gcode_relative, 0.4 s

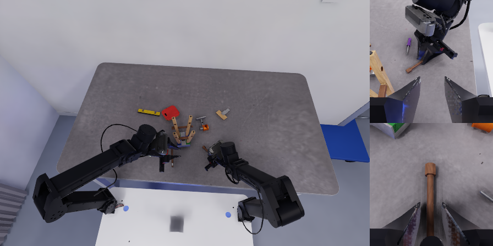R 272 -157 14, 51 42 -75, 66 -75 3, 24. L 204 4 185, 14 -82 -56, -99 -8 -13, 28. Camera -108 -41 973, 50 3 -86, 5 -100 0

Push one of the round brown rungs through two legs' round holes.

T1 G91 G1 X0.6 Y0.4 Z-0.5 A0.3 B0.3 C0.4 S0.0
T2 G91 G1 X0.0 Y0.0 Z0.0 A0.0 B0.0 C0.0 S28.4
